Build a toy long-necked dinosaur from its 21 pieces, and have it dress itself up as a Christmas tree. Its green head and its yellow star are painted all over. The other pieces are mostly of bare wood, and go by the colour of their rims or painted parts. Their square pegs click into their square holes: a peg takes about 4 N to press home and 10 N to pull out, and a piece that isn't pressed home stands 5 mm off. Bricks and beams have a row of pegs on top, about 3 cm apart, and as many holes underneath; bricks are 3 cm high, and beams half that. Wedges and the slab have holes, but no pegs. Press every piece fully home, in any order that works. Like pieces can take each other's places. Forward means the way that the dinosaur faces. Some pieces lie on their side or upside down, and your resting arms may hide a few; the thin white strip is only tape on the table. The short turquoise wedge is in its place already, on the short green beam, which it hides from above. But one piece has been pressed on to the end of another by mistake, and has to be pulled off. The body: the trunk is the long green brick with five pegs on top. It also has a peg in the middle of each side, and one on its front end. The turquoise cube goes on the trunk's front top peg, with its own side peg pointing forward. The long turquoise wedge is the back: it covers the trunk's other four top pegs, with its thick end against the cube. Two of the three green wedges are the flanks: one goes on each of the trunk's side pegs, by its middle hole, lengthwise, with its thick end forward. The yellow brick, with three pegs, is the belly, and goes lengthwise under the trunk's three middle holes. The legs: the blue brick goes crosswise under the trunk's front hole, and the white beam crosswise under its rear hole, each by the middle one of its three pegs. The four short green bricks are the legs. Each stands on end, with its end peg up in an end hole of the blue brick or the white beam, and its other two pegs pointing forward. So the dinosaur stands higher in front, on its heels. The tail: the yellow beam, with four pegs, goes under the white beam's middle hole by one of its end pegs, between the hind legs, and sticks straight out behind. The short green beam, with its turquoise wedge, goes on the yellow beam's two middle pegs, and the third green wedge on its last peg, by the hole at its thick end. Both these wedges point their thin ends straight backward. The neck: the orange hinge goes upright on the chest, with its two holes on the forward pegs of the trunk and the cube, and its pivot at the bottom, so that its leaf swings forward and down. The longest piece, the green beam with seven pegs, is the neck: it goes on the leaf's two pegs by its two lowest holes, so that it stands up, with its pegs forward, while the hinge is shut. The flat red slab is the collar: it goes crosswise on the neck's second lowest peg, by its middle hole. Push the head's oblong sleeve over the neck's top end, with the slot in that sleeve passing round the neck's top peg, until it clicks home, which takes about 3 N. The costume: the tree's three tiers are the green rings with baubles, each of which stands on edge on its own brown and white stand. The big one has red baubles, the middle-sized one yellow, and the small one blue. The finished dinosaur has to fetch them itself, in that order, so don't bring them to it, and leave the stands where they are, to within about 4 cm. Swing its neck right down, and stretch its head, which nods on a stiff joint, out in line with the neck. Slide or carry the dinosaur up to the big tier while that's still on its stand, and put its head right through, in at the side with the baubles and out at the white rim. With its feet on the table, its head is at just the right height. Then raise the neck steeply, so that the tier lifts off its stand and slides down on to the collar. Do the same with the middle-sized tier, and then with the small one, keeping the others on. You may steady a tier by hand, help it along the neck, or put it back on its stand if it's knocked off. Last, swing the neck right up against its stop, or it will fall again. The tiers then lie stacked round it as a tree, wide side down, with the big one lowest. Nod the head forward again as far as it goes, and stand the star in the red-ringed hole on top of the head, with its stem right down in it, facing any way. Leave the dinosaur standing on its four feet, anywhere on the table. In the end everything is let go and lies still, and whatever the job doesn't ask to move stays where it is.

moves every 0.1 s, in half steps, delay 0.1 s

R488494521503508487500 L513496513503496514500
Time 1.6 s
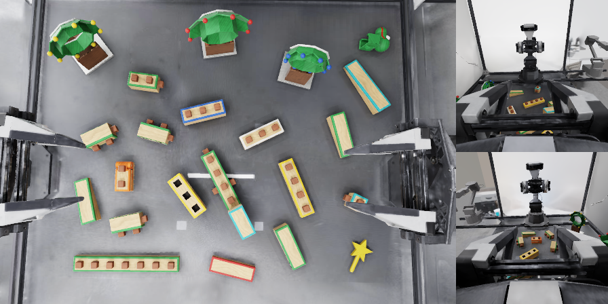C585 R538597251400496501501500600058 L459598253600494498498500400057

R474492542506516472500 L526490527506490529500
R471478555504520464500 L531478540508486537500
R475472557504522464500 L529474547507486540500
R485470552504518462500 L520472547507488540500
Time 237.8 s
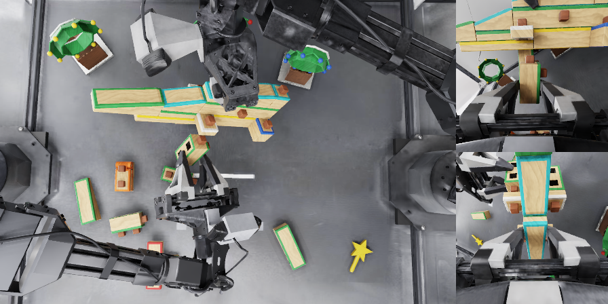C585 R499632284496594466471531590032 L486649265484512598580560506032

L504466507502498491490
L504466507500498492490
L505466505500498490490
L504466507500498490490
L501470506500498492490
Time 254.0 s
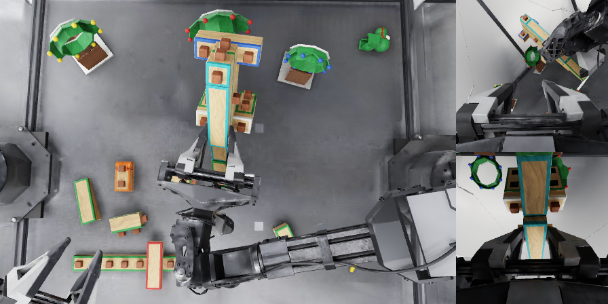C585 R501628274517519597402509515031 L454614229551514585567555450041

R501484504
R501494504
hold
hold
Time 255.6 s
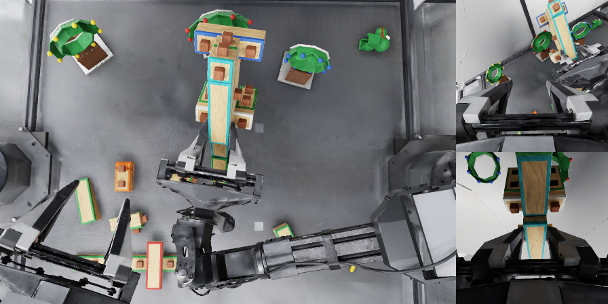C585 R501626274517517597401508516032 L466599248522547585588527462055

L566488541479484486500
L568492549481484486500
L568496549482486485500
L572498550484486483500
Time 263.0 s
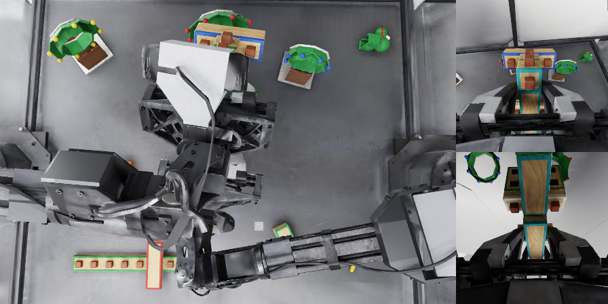C585 R501625275516516597401507516048 L501609286517564575598492484031

hold
R502506500 L502496500
R502506500
R500504500
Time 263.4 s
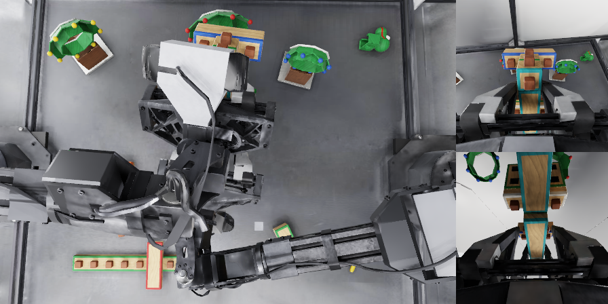C585 R501625275517516597401507516051 L501609286517564575598492484031

hold
L502496500
R496496472
R492490444
R486494437494496493500
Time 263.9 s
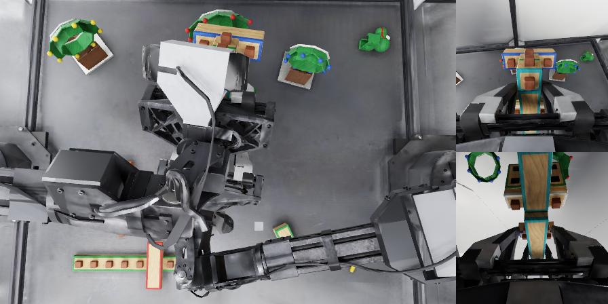C585 R501623272518517597402505517051 L501609287517564575598492484031

R485508440488490484500
R488514464486486483500 L478486511
R492518483486486481500 L452470523
R495518495486486481500 L432458533
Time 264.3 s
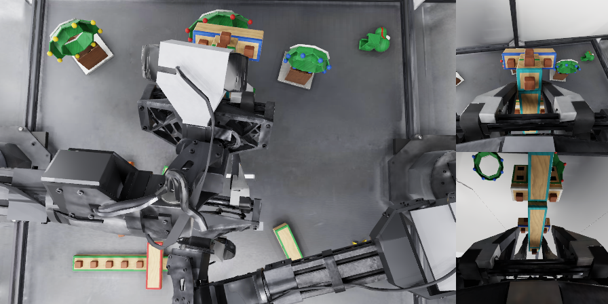C585 R499624265513524596402515509051 L499608287517564575598494484031

R499510496489490486500 L443460531
R502506500487488487500 L440468527
R502508502484486485500 L435474522
R503510503482484483500 L424470525
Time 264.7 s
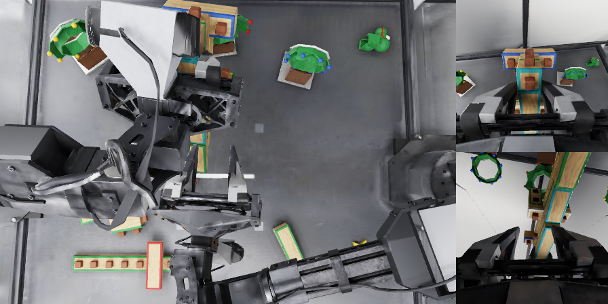C585 R499626265509530595403522502051 L490602292517563576599493484031

R503508503487488487500 L441476521
R505510505487488487500 L441484519
R506514507486486485500 L434488516
R508516507484484483500 L422486519
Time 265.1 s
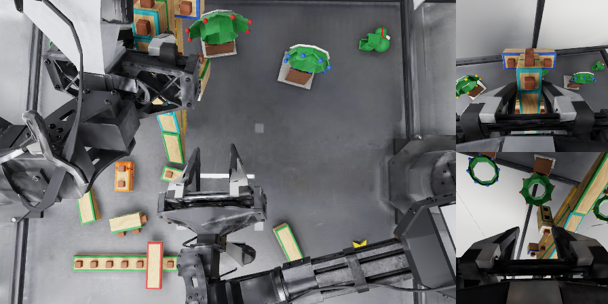C585 R499627264503539592405530490051 L478597296517563576598492484031

R506512507487488487500 L440490517
R508512507487488488500 L440496515
R509516504486486485500 L433502513
R511518504484484483500 L421500515
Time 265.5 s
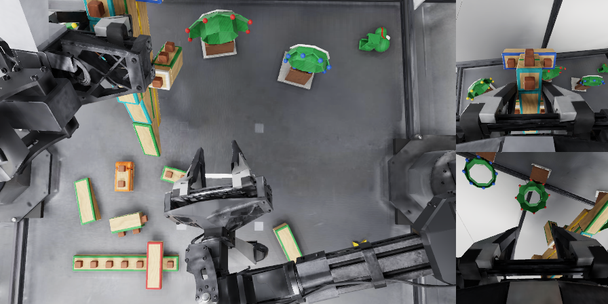C585 R501629265498547588409535480051 L466594299518563576598492484031

R509514502487488488500 L441502513
R511518502482482485500 L471510506
R514526499477476480500 L494514499
R513534495473472479500 L502516498
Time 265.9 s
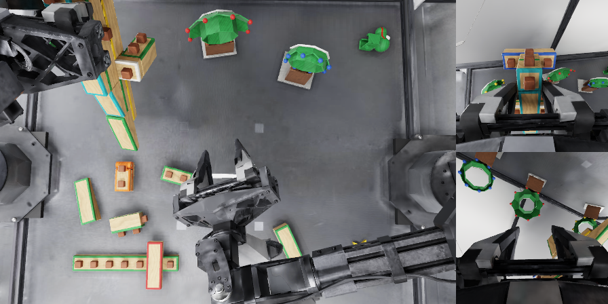C585 R502632265493556582415540466051 L458592302517563576598491485031

R513542493471470480500 L503514497
R506548489471468482500 L503514497
R501552485472468484500 L503514497
R494554483470466486500 L503512497
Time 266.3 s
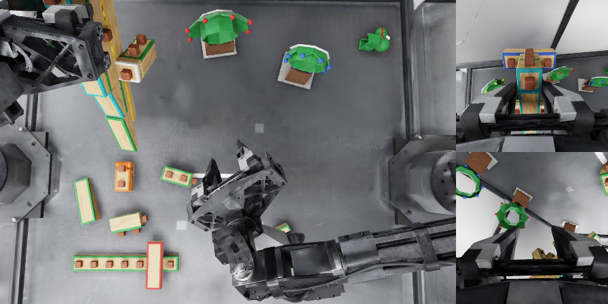C585 R504638263485571569427539444051 L458593301518563576598491485031

R489558478471466488500 L503510497
R481558478472466492500 L502506500
R474560475470466494500 L502504500
R463562473471464498500 L502504500
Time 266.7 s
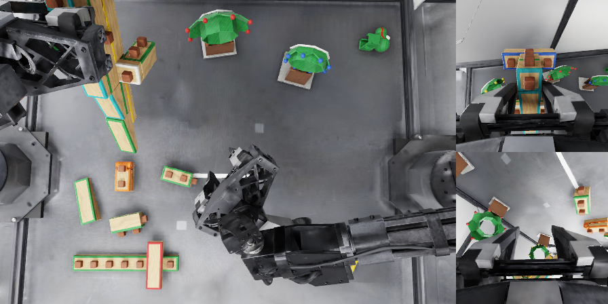C585 R500647258476583551443530424051 L458593301517563575598492484031

R453562473472464502500 L502504500
R447562475473466506500
R443566475473466508500
R445568483477470509500
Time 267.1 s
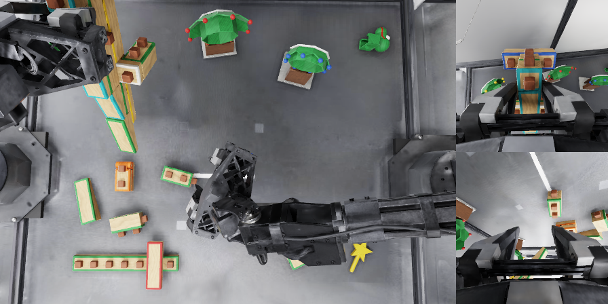C585 R491653254461587529461513409051 L458594301517563575598492484031

R448560489482476510500
R461554492485482507500
R471552496491488504500
R479548498494494501500
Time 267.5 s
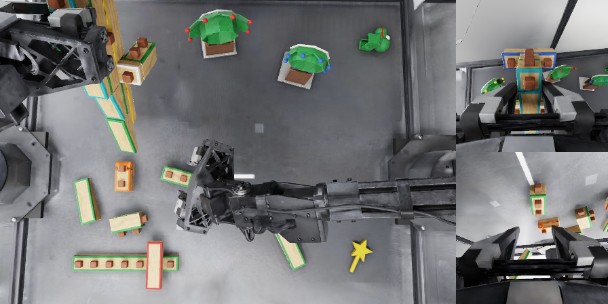C585 R483659253451586517472502404051 L458594301517563575598492484031

R484548501
R488544501497496497500
R486538501
R484532501
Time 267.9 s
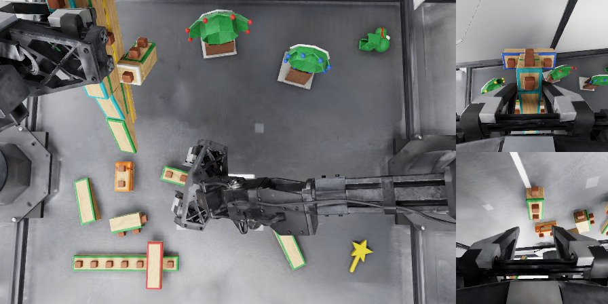C585 R481663253451586515473501404051 L458594301517563575598492484031

R484530501498498500500
R485532499
R488526501
R492524502
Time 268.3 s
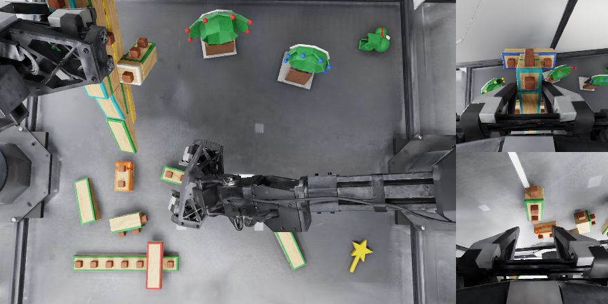C585 R479665253450585514474500403051 L458594301517563575598492484031

R494520501
R496520501
R496520501
R496518501
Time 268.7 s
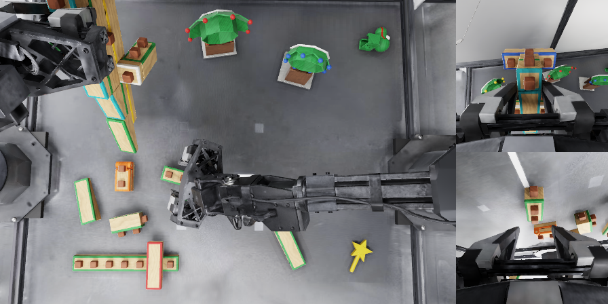C585 R479666253450585514474500403051 L458594301517563575598492484031

R498514500
R500510500
R498504498
hold
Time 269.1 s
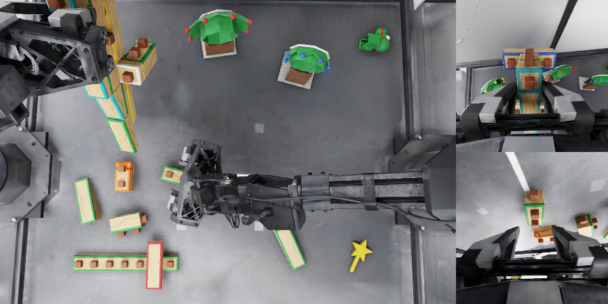C585 R478668253450586513474500403051 L458594301517563575598492484031

hold
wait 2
R498508502
R495514503
R493516504
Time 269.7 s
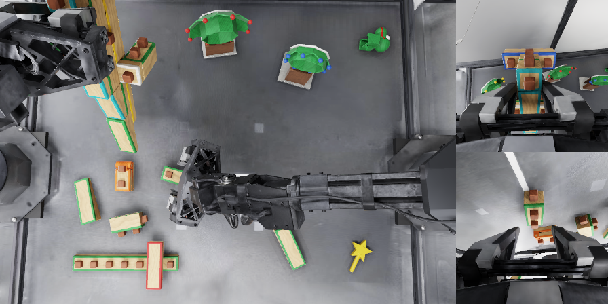C585 R478669253450586513474500403051 L458594301517563575598492484031

R491518506
R491518506
R491516506
R491516506
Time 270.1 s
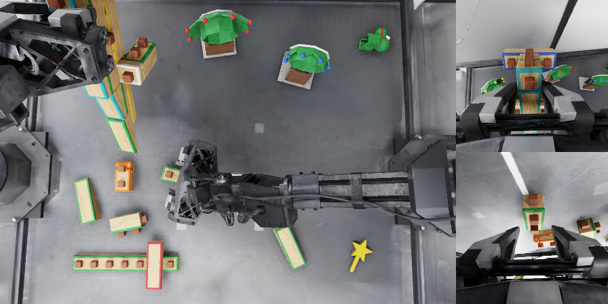C585 R476672253451586513475500403051 L458594301517563575598492484031

R491516506
R491518504
R488516503
R493508504
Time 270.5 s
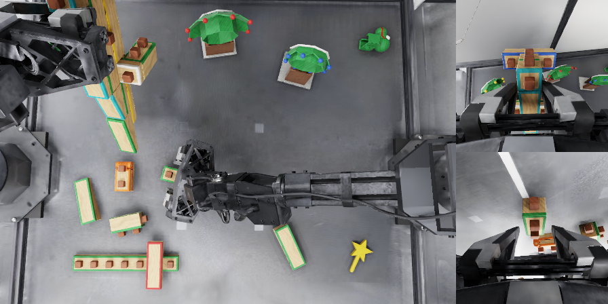C585 R475675254451586513475500403051 L458594301517563575598492484031

R495508503
R493510504
R493510506
R495510503
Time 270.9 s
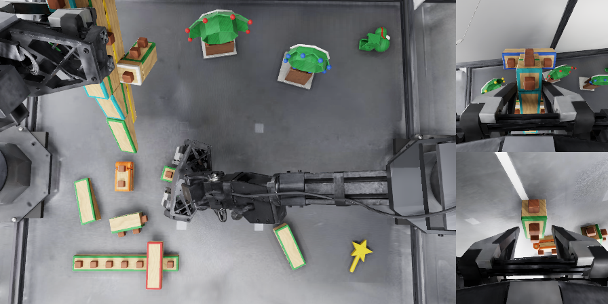C585 R474677254451586513475500403051 L458594301517563575598492484031

R493510504
R493508504
R497504505
hold
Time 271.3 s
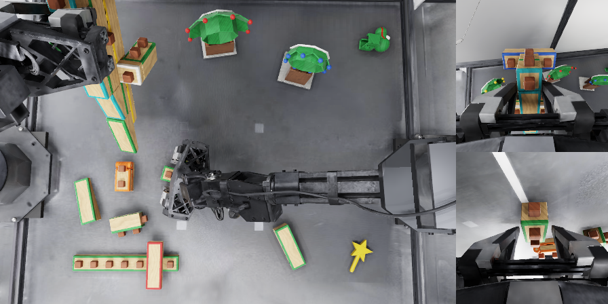C585 R473679255451586513475500403051 L459594301517563575598492484031

hold
R498498502
hold
hold
R500498502500500500460
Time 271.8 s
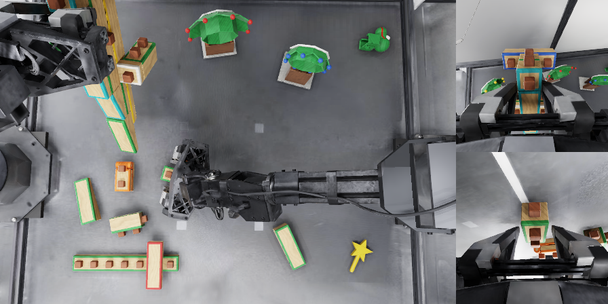C585 R473679255450586513475500403051 L459594301517563575598492484031

R500498500500500500460
R500500502500500500462
R500498500500498500470
R500500500500498500470
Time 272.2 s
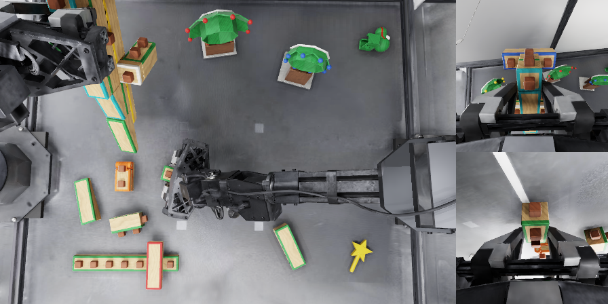C585 R473679255451586513474500403031 L459594301517563575598492484031

R500498500500500500470
hold
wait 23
R500472500
R502446500
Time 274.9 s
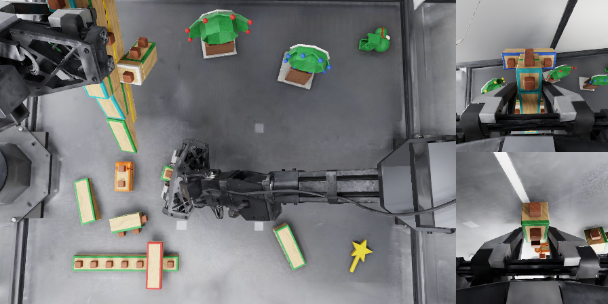C585 R473679255451586513474500403031 L458594301517563575598492484031

R499422513498506502490
R497410525495512505490
R501412541491520504490
R506420556490526502490
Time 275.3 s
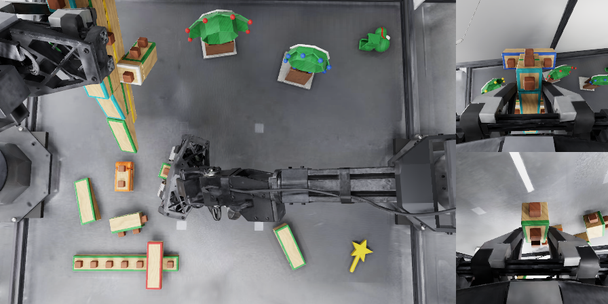C585 R473669257452587514470499405031 L458594301517563575598492484031

R505432552491524504490
R509434549491526504490
R513432550488530503490
R511434549489528505490
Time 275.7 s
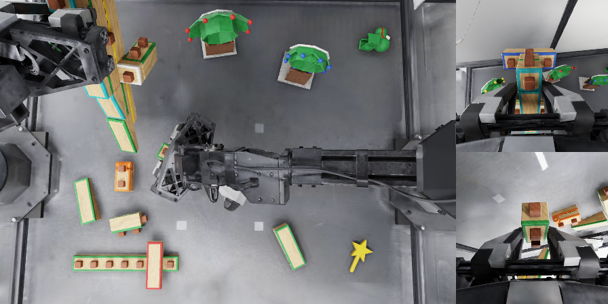C585 R475658266455588516454493411031 L458594301517563575598492484031

R513436550489526505490 L478486484504500501490
R515438550489526505490 L454476469511500502490
R517436550487528505490 L441464456515500503490
R519436549487530505490 L438462452517502502490
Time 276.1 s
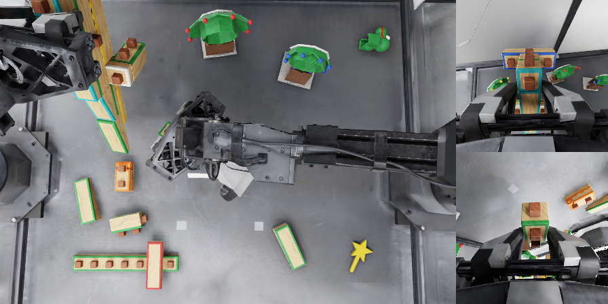C585 R478650274457589517441487420031 L452591297516560578599494485031

R523438548487530505490 L435464457519500502490
R525440548487528505490 L434464459519500502490
R529436549485530505490 L460472447522500507490
R534434552483534506490 L486480436523500513490
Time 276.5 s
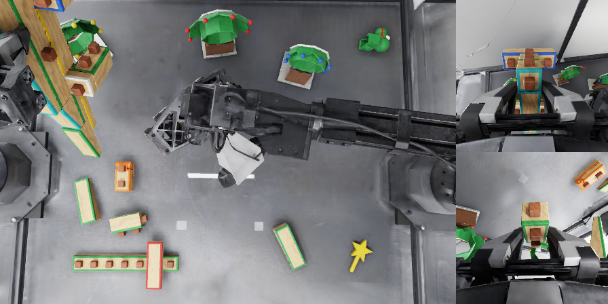C585 R482641282460590517428481433031 L441585290515552584599497485031

R527446541487528507490 L504490444519502514490
R527452537489524506490 L530502450516504515490
R528456533489524505490 L549506454514502515490
R532456534487526505490 L565508451514502517490
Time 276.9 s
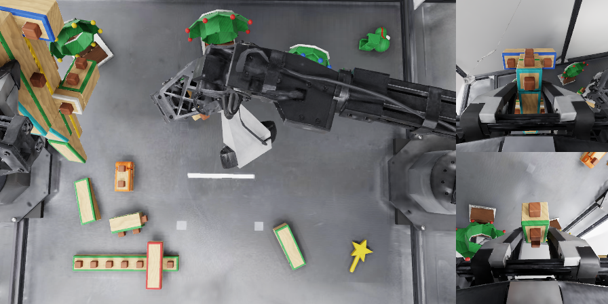C585 R487634288461591517419475447031 L445585281511546588598509483031

R533456538485528505490 L568508446514504517490
R536458541485528505490 L568508446514504517490
R535458537485528505490 L568508446514506517490
R536462535487528507490 L572512456510504516490
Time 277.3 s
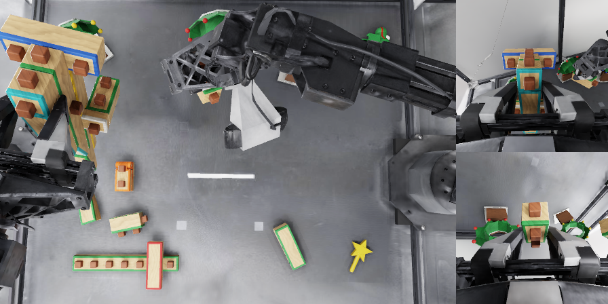C585 R492629294462591516412471461031 L455588273509541591596520482031

R536466533487528507490 L575516467507502513490
R537470531485528505490 L576518475505500511490
R539480530484528503490 L577520487502500510490
R539482528484528503490 L578520499498498509490
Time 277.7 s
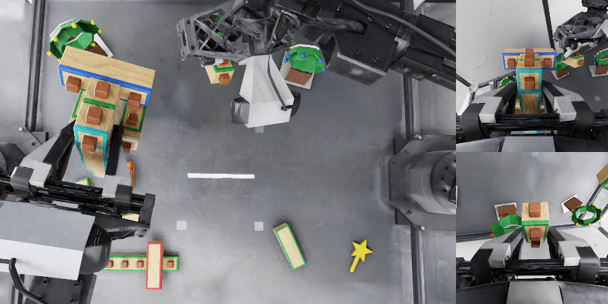C585 R498623301462591515408465481031 L470593266507538592593530481031

R538484524484528503490 L575520506497496507490
R534482525484528503490 L575522508495496507490
R530482524484528503490 L575522508495496505490
R525482521484526503490 L575522508493496506490
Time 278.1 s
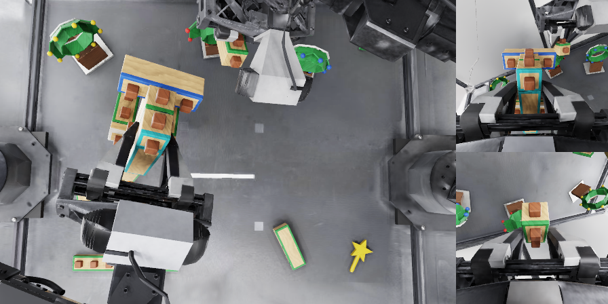C585 R504620305463592514407463499031 L484598266503540592592535482031

R496476517487522505490 L574522510493496506490
R466472514489518506490 L572522511493494504490
R450482507491516504490 L568518512495496503490
R462500502492510500490 L543506511
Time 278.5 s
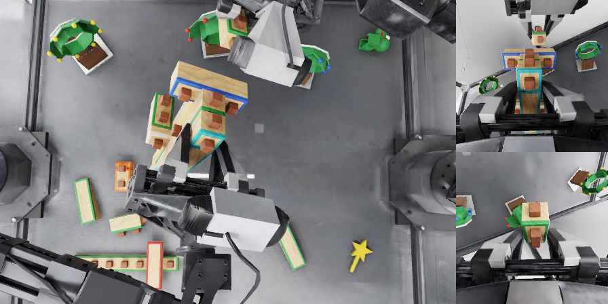C585 R502615308462591513409460512031 L496604267500543590591538482031

R462500486494504499490 L518494508
R462498476 L503486505
R463496473 L498484502
R470500476 L497482503
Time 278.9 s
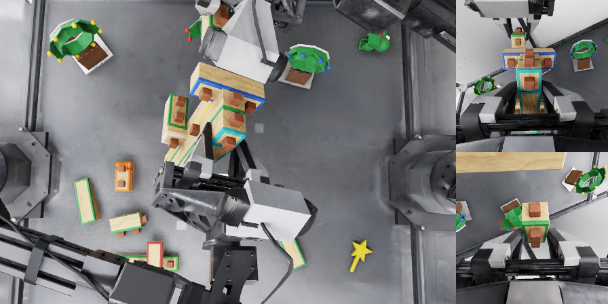C585 R496613306462592512410460516031 L500606268499544590590539482031

R481502478 L495482503
R492504481 L495482503
R493502479 L495484505
R493500477 L497488503
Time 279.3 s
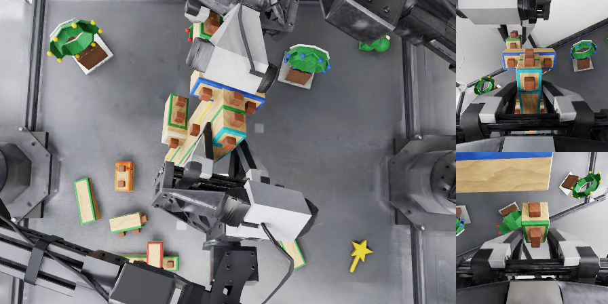C585 R494612304462592512409461516031 L500606268499544590590539482031

R495498479 L496488501
R498494480 L496488501
R498494480 L497490503
R499494486 L497490503
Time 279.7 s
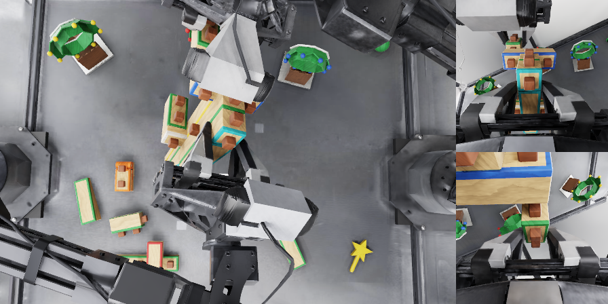C585 R494612301463592512409462516031 L500605268499544590590539482031

R500494490 L498492500
R500492492 L498494500
R501494494
R501494494
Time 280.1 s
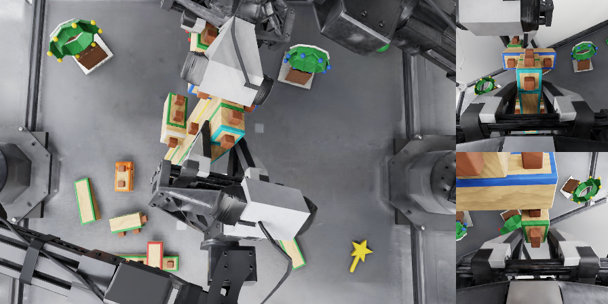C585 R494612301463592512409462516031 L500604268499544590591538482031

R501494494
R499498494
R499502496
hold
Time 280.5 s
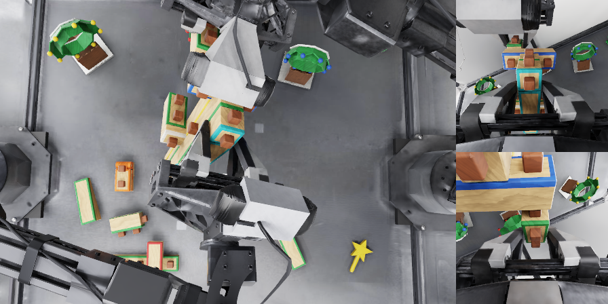C585 R494611300462592512409461516031 L500604268499544590591538482031

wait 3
R502500498 L500500500
R501500494 L502498502
R501498494
R501500494
R499498494
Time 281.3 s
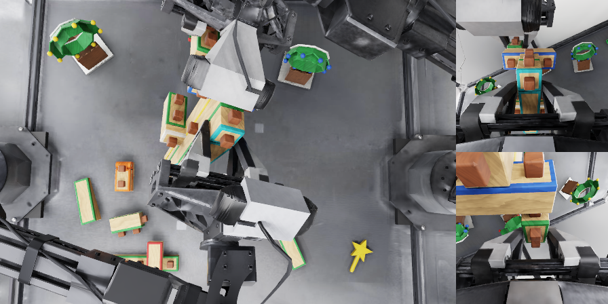C585 R494611299462592511409461516031 L500604268499544590591539482031

R501498494
R499498496
hold
hold
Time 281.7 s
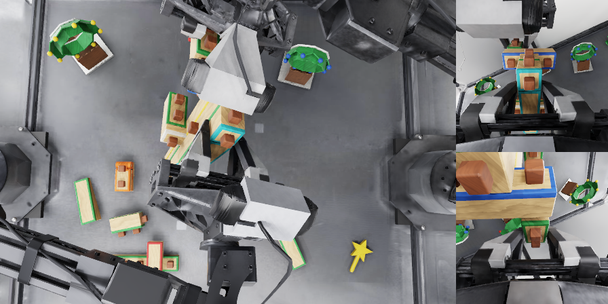C585 R494611298462592511409461516031 L500604268499544590591538482031

hold
hold
hold
hold
hold
L500504498
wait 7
R498498502 L500504498
L500504498
L500506498
hold
